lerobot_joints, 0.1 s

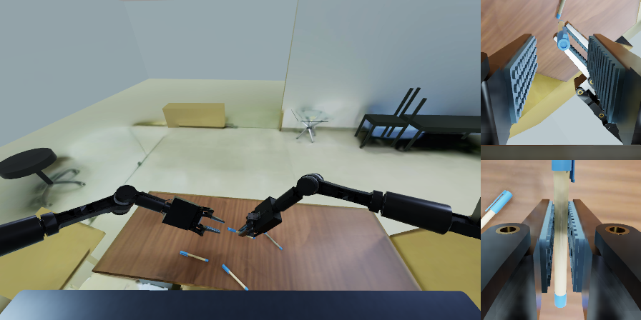R joints -22 61 -80 99 50 -50, 449 -5 153, 0 57 -82, 100 0 0, 9. L joints 27 34 -88 43 -49 135, 449 92 203, 0 -82 -57, 71 -41 58, 33. Torso joints 324. Base. Camera 106 -1 820, 78 1 -63, 0 -100 -1
{"right_j1.pos": -22.4, "right_j2.pos": 60.7, "right_j3.pos": -79.6, "right_j4.pos": 99.1, "right_j5.pos": 50.4, "right_j6.pos": -50.0, "right_grip.pos": 10, "left_j1.pos": 27.0, "left_j2.pos": 33.9, "left_j3.pos": -88.5, "left_j4.pos": 42.8, "left_j5.pos": -49.0, "left_j6.pos": 135.4, "left_grip.pos": 39, "t1.pos": 323.9, "forward.pos": 0.0, "left.pos": 0.0, "turn_left.pos": 0.0}

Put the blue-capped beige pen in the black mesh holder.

{"right_j1.pos": -22.4, "right_j2.pos": 60.7, "right_j3.pos": -79.6, "right_j4.pos": 99.1, "right_j5.pos": 50.4, "right_j6.pos": -50.0, "right_grip.pos": 9, "left_j1.pos": 27.2, "left_j2.pos": 34.6, "left_j3.pos": -88.1, "left_j4.pos": 43.0, "left_j5.pos": -48.5, "left_j6.pos": 135.4, "left_grip.pos": 42, "t1.pos": 323.9, "forward.pos": 0.0, "left.pos": 0.0, "turn_left.pos": 0.0}
